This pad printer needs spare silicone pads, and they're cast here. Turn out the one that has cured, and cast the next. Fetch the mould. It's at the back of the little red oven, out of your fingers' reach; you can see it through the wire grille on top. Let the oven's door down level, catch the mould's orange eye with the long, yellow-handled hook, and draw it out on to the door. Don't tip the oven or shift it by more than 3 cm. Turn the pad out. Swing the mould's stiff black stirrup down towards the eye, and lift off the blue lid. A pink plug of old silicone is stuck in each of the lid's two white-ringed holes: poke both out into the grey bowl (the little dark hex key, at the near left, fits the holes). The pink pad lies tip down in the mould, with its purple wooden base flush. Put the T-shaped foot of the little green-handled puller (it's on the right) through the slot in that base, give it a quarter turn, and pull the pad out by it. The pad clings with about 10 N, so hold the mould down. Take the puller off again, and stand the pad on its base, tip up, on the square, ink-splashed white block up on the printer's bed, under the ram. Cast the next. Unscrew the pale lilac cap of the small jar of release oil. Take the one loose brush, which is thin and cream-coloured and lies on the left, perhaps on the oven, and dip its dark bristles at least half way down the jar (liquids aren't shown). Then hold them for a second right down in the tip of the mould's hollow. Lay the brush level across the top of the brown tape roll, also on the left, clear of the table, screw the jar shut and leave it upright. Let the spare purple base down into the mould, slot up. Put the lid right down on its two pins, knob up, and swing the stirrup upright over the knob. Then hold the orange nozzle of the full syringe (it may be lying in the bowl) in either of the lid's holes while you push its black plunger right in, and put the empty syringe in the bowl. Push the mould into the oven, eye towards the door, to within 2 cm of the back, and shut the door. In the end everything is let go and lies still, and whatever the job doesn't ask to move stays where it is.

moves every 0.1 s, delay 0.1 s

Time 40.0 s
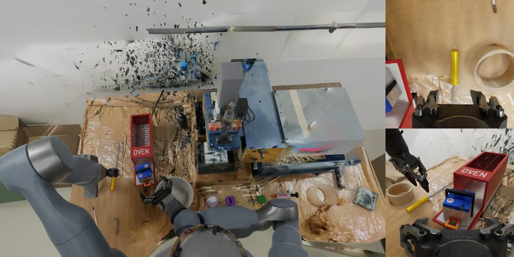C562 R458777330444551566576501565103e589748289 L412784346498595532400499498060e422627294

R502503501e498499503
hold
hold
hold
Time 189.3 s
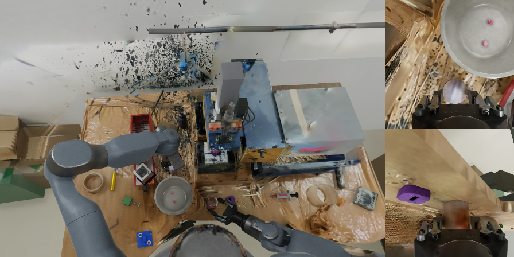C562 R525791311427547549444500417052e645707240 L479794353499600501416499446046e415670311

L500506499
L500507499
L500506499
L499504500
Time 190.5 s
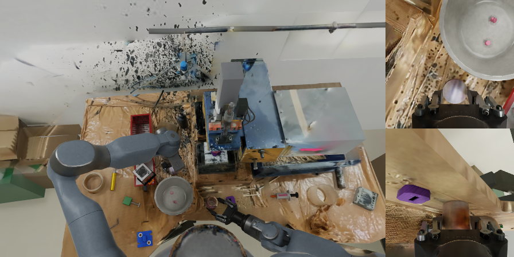C562 R525791311427547549444500417052e645707240 L480797354499600501416499446046e416672312

hold
L500499500
hold
L500500500500500500519
L500500500500500500519
L500499500500500500516
L500499500500500500505
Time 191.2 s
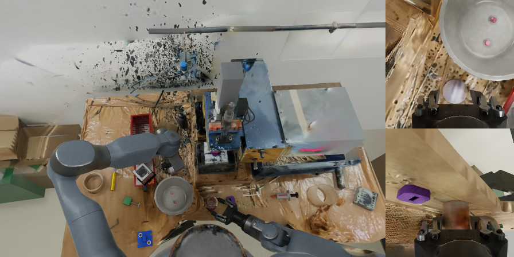C562 R525791311427547549444500417052e645707240 L480797354499600501416499446063e416671311

L500477500
L500455499
L501466503
L501490500
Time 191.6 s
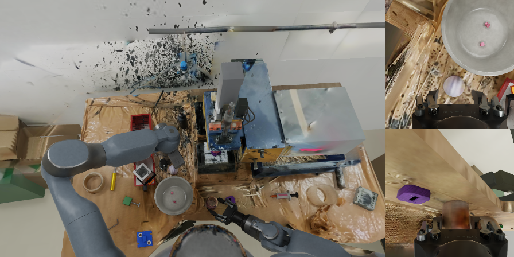C562 R525791311427547549444500417052e645707240 L480786355499600502416500446064e415667310

L499502496
L499501497
L499501498
L499501498
L499501498
L499501498
L499501498
L499501498
hold
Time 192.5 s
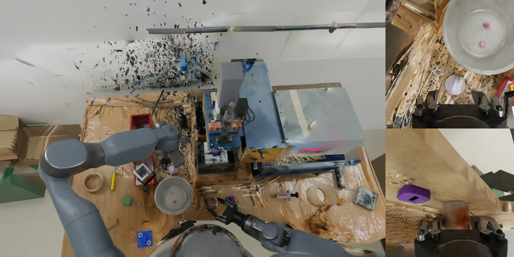C562 R525791311427547549444500417052e645707240 L480786354499600501416499446064e414665310

hold
hold
hold
L490485486501499506460
L480470473502499511460
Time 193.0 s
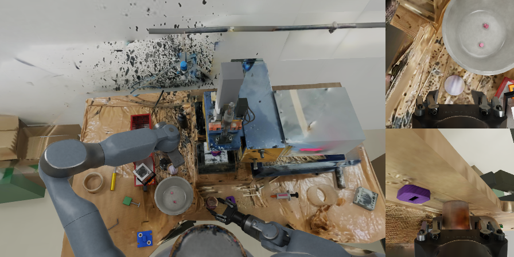C562 R525791311427547549444500417052e645707240 L477784351495600501417496444053e414663308

L479464466503501513470
L476467464503502514489
L477478466503504513500
L477487472503505511500e509471493
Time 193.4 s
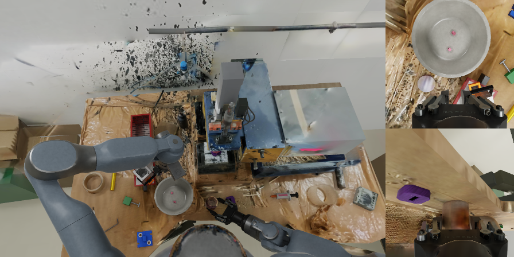C562 R525791311427547549444500417052e645707240 L467771338476597507418483445023e413652305

L477492472502505511500e513471495
L476496475502505510500
L475501474502506508500
L474503474502506507500
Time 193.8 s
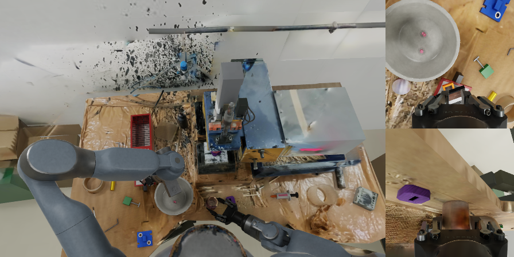C562 R525791311427547549444500417052e645707240 L456770328463592512418474449023e416643302

L486501484501504504500e508486497
L485504485501503502500e505487496
L477506485502504503500
L472509476501504503500
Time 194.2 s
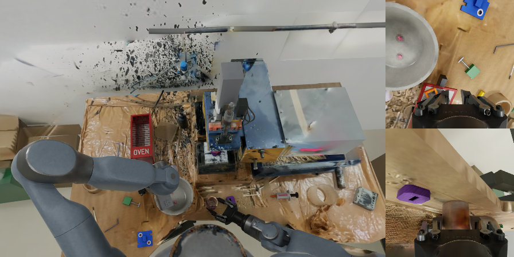C562 R525791311427547549444500417052e645707240 L448772321459590516417470453023e415640300

L485505486
L485506486500502499500
L479509486502503498500
L473511477501502498500
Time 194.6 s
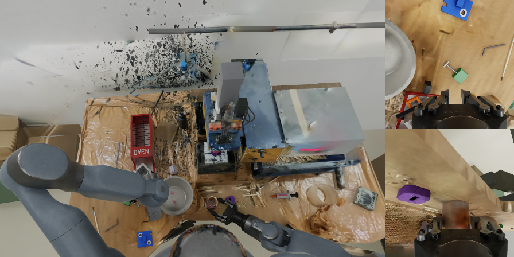C562 R525791311427547549444500417052e645707240 L439775315460590519415472456023e410640296

L485506486
L484506487500501497500
L478509486501502495500
L472511477500501495500
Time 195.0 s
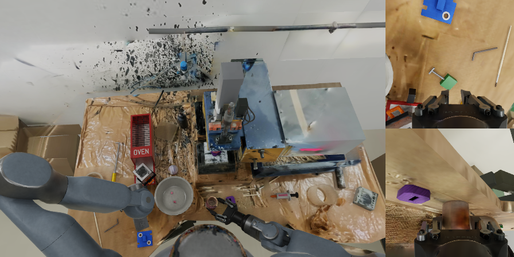C562 R525791311427547549444500417052e645707240 L431779309465591521413476458023e401640287

L485506487
L485506486500500496500
L479509485500501494500
L473510477499500493500
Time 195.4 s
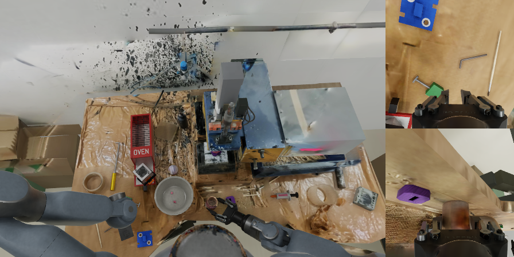C562 R525791311427547549444500417052e645707240 L422783302472594520411482459023e392639275

L484505488500500496500e487497469
L484505488500499496500
L479508484499501494500
L473508480499500494500
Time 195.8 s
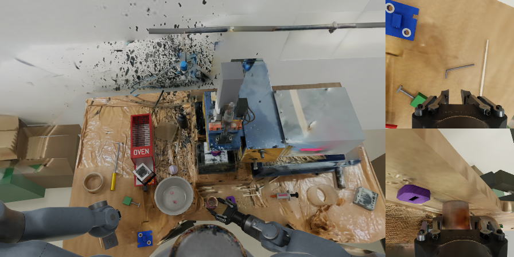C562 R525791311427547549444500417052e645707240 L415787295481596519409489460023e387637262

L481504490500500497500
L483503491500500498500
L485504492500501497500
L484504491499500498500
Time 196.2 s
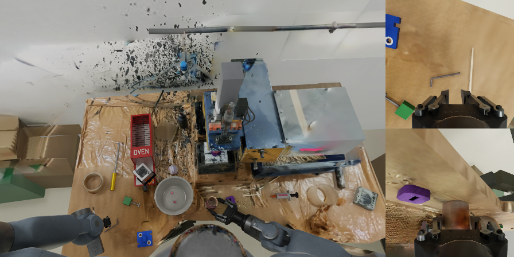C562 R525791311427547549444500417052e645707240 L409789289487597518408495461023e388633257

L487502495500500498500
L489501496500500498500
L490501497
L491501498500501500500
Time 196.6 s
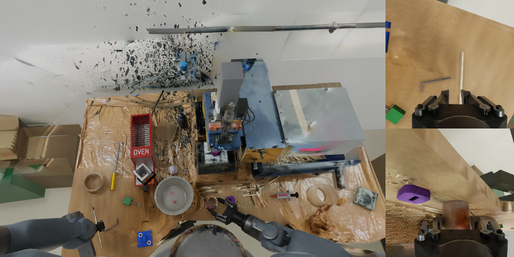C562 R525791311427547549444500417052e645707240 L405791287490598517408497461023e389631255

L493501499
L493500499500500499500
L494500499
L493500499
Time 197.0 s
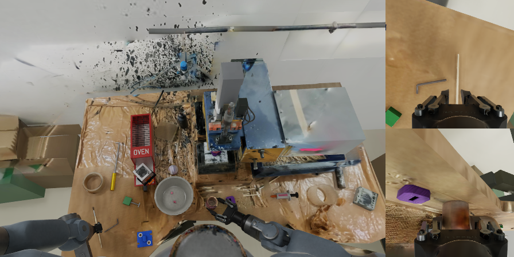C562 R525791311427547549444500417052e645707240 L403791285491598516408498461023e389631255

L495500500
L496499501
L497499502
L498499503
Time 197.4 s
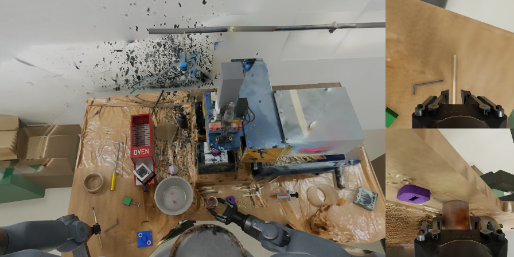C562 R525791311427547549444500417052e645707240 L403792284491598516408498461023e389631255

L498499503
L498499503
L498499503
L498499503
L498499502
L499499501
hold
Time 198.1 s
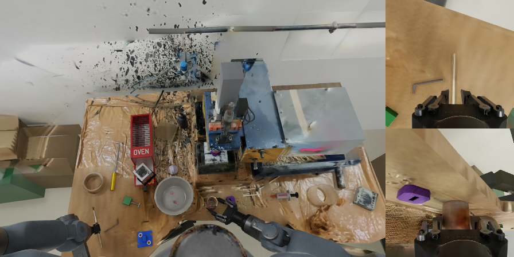C562 R525791311427547549444500417052e645707240 L402791285491598517408498461023e389631255

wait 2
L500502500500500499494
L500504500500500499494
L500505499
L501505499
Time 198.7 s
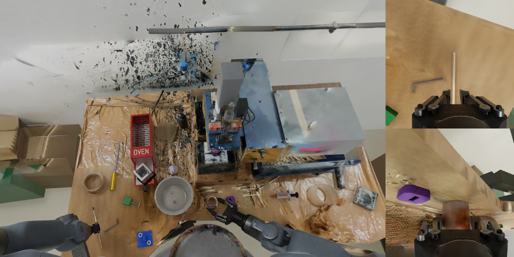C562 R525791311427547549444500417052e645707240 L402792285492598517408499461017e388631255

L501505499
L501505499
L501506499
L501505500
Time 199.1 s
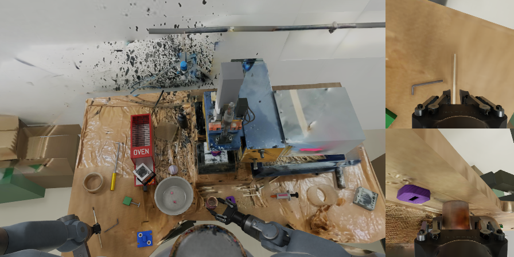C562 R525791311427547549444500417052e645707240 L402794285492598517408499461017e387633255

L500505499500499500500
L500505499
L501506499
L501505500
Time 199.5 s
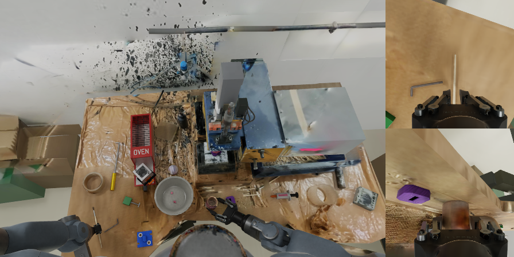C562 R525791311427547549444500417052e645707240 L403796285491598517408499460017e386635255

L500504499
L500504499
L500504499
L500504499
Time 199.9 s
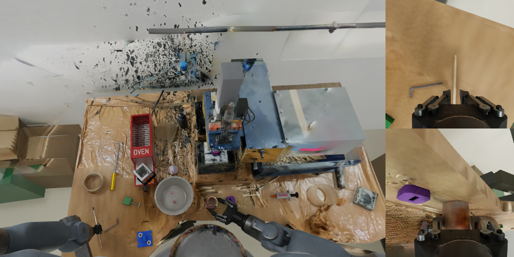C562 R525791311427547549444500417052e645707240 L403797285492598517408499460017e385637256

L500504500
L501504500
L500504499
L500500500
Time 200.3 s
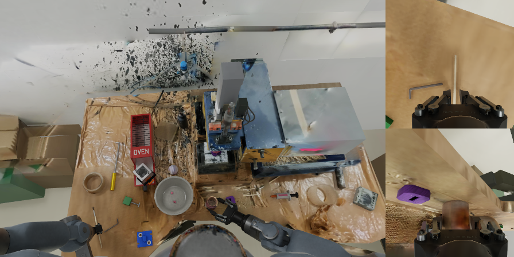C562 R525791311427547549444500417052e645707240 L402798285491598517408499461017e384638256

hold
L500499500
hold
L500501499
L500502499
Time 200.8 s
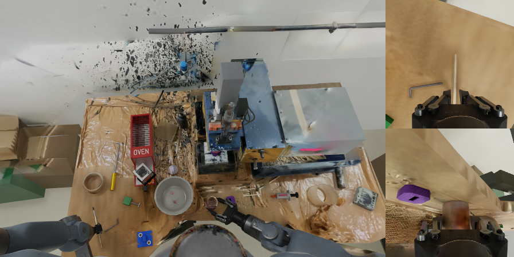C562 R525791311427547549444500417052e645707240 L402798286491598517408499460017e384638256

L500502499
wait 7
L501500499500500500495
L501500499500500500495
L501501498500500500493
L501501498499500500494
L501501497499500500495
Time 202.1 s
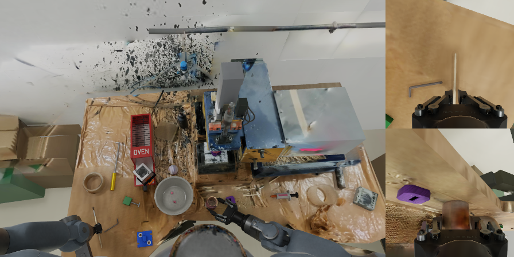C562 R525791311427547549444500417052e645707240 L402798286491598517408498461007e384638256

L501500499500500500495
L501500499500500500495
L501501498
hold
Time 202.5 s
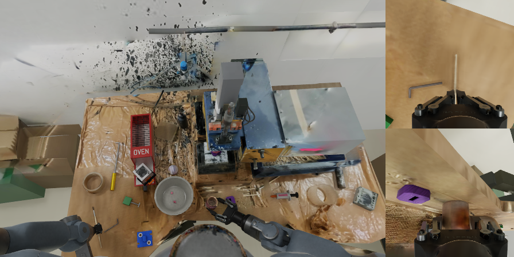C562 R525791311427547549444500417052e645707240 L402798286491598517408499461005e384638256

L501500498500500500505
hold
L501501498
L501479499
L501458499
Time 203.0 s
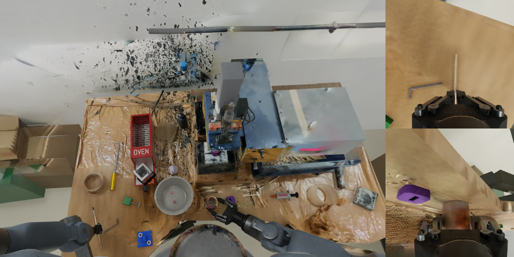C562 R525791311427547549444500417052e645707240 L402795285491598517408498460005e388633255

L501448501
L502449499
L502470500
L501492500
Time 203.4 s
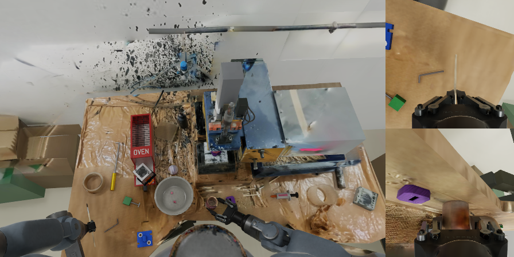C562 R525791311427547549444500417052e645707240 L402776286491598518408498461005e401616251

L502501497
L502500499
L502500499
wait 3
L516496503500496495500
L529492507500492490500
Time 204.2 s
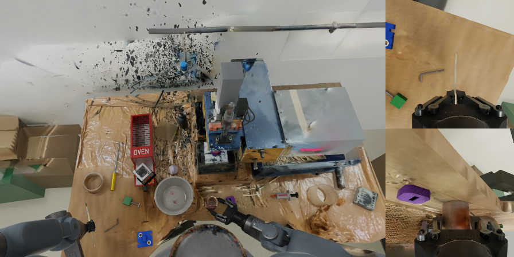C562 R525791311427547549444500417052e645707240 L404776285493598516409501458005e402614249

L531490511500493490500
L530490511500493491500
L533490510500493490500
L531491509500494491500
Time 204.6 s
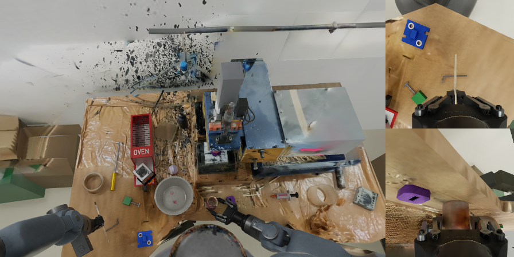C562 R525791311427547549444500417052e645707240 L418773288506599515416514447005e403614245

L531491510500493491500
L533491509499492490500
L531491508499493490500
L531491509499494490500
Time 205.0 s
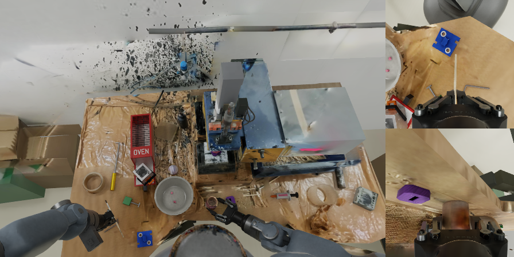C562 R525791311427547549444500417052e645707240 L430769291518597515425524438005e402614243

L533491509498493490500e498502503
L531492509498493491500e499502505
L531493507498494491500
L533493507497493490500
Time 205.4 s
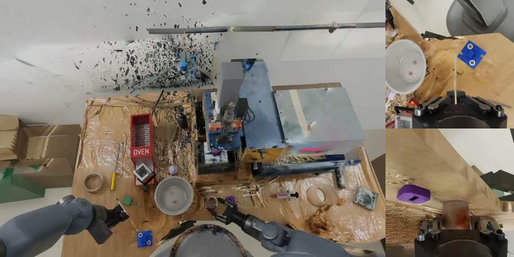C562 R525791311427547549444500417052e645707240 L443766295530594515437532430005e401615244

L531493506497494490500
L531493506496494490500
L533493508496493490500
L530494508497494491500
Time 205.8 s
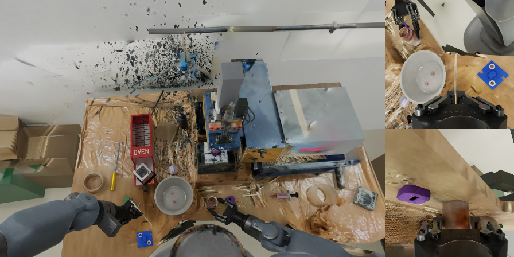C562 R525791311427547549444500417052e645707240 L457763297543589514450536421005e398618247

L530494507496494491500
L532494508495494490500e494510517
L529495508495495491500e495509518
L530495508495494491500
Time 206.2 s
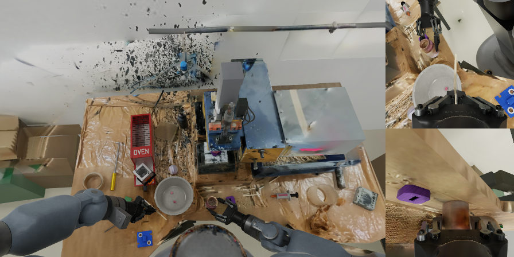C562 R525791311427547549444500417052e645707240 L470760300553584512462536415005e395623252

L533494509495494490500
L530495508495495490500
L529496508494494491500
L532496509494494490500
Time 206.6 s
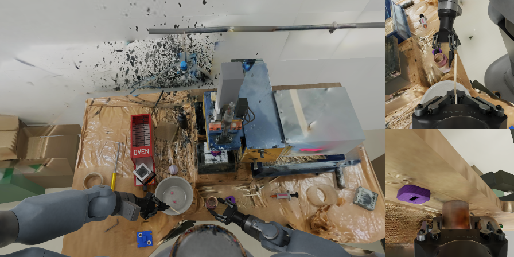C562 R525791311427547549444500417052e645707240 L483758302563577511475533409005e392629259

L530496508495495491500
L530496508494495491500
L533495509493495490500
L529497508493496491500
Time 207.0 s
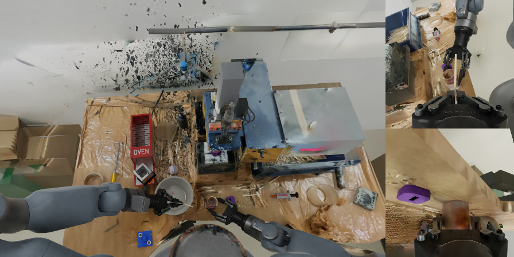C562 R525791311427547549444500417052e645707240 L497756305573568509487527404005e391635269

L529497508493496491500
L533497510493496490500
L530497508493497491500
L529498508492497491500
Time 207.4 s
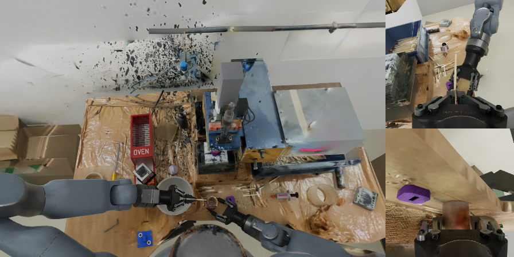C562 R525791311427547549444500417052e645707240 L510755308581558507496517402005e394642280

L531497509492497491500
L528498508494497492500
L516499505497498495500
L513500503496498496500
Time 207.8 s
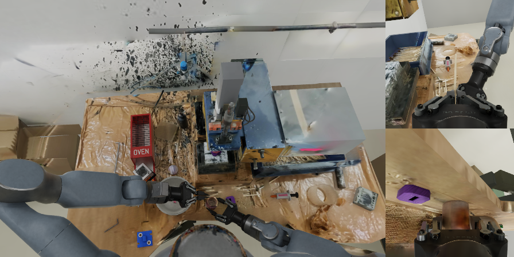C562 R525791311427547549444500417052e645707240 L521753310586550505501508400005e398648289

L515499505496498496500
L515499504497499496500
L512499504497499496500
L509499503497499497500
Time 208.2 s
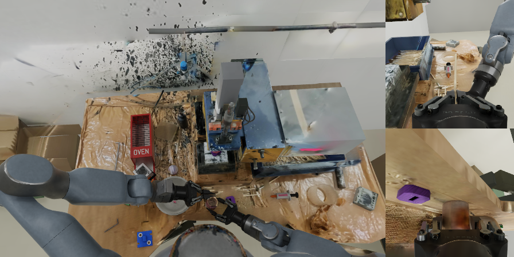C562 R525791311427547549444500417052e645707240 L527753311589545505504503400005e400651293

L507500502
L507500502499500498500
L506500502
L505500502498499499500
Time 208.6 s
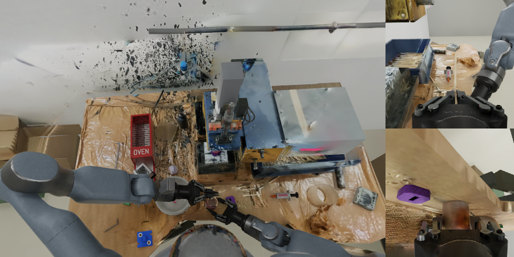C562 R525791311427547549444500417052e645707240 L529753312590543504504500400005e401653296

L505499502498499498500
L505500501
L504501501
L502500501
